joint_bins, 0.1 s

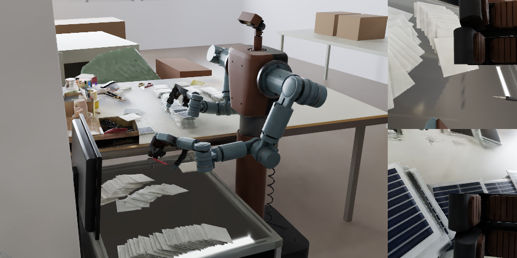R joints 109 -119 60 77 -109 -132 -81, 280 -425 156, 56 -2 -83, 47 83 29, 145, tips -79 -43 124, -125 -204 91, -100 -217 86, -14 -81 62, 5 -92 52. L joints -109 -95 -98 71 -72 -77 -58, 486 106 65, 39 24 -89, 59 -81 4, 113, tips -78 58 117, -104 184 107, -78 195 104, -12 83 61, 8 92 53. Camera 942 1738 838, -32 -88 -34, -94 34 0

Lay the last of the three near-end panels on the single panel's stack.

128 128 128 128 128 128 128 253 128 128 128 128 128 128 128 128 128 128 128 128 128 128 128 126 128 127 125 128 130 132 202 128 128 128 128 128 128 128 128 128 128 128 128 128 128 128
